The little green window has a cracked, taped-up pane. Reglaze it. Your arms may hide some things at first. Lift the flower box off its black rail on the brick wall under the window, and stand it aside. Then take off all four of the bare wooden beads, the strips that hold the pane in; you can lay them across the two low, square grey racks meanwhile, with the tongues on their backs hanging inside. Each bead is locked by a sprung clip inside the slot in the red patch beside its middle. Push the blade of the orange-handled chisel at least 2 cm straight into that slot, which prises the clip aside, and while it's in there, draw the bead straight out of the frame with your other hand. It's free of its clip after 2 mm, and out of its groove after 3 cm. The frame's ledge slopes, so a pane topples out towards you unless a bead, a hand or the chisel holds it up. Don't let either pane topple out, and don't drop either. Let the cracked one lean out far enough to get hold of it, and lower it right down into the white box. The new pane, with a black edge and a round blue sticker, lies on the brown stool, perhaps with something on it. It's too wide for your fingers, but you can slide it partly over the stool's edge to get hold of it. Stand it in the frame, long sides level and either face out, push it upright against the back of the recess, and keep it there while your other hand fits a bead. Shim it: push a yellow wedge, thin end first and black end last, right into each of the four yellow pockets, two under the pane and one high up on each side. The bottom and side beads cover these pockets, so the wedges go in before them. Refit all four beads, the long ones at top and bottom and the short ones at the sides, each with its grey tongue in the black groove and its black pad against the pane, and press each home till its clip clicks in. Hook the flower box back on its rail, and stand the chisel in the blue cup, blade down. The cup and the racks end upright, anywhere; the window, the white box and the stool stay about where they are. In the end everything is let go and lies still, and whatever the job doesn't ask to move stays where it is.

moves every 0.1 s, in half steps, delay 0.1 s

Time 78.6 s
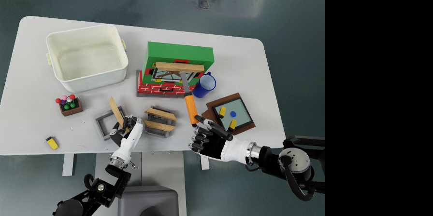C568 R547620286449498586497600501017e643566248 L499673295458563565586506550018e446633201

L502506500e511508488
L502506496
hold
hold
L502500500500500500522
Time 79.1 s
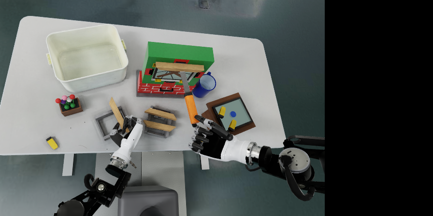C568 R547620287449498586497600501017e642565248 L499674295458564565587506550018e447634200

L502500500500500500522
L502500500500500500514
L500500500500500500505
hold
hold
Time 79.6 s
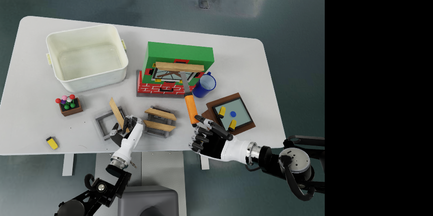C568 R547620287449498586497600501017e642565248 L499674295458563565587506550031e447634200

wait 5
L502472500502502502500
L504444502504504504500
L508444510511514513500
L509462514515522521500
L511472515515526525500
L511472517517526525500
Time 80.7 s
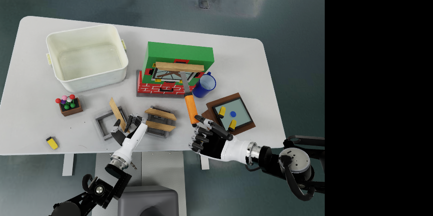C568 R547620287449498586497600501017e642565248 L501665296460554574591513540031e443630203

L511472517517526525500
L511474517517524527500
L511474517517524527500
L513474519517524525500
L513474519517526525500
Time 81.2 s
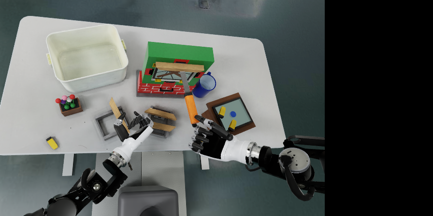C568 R547620287449498586497600501017e642565248 L506659299469534589593529521031e438625210

L513474519517526525500
L513472519517524525500
L515472519517524525500
L515472519517524525500
L515472521517526525500
